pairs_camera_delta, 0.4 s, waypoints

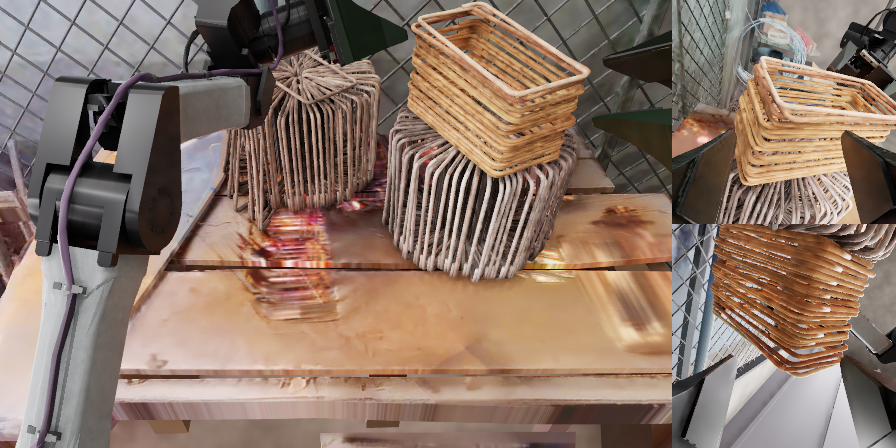R 301 -142 545, -75 1 66, -36 83 -43, 86. L 65 -242 620, 95 -31 -6, 9 44 -89, 85. Camera 559, -2 -73 -68

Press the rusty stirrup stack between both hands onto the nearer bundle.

done
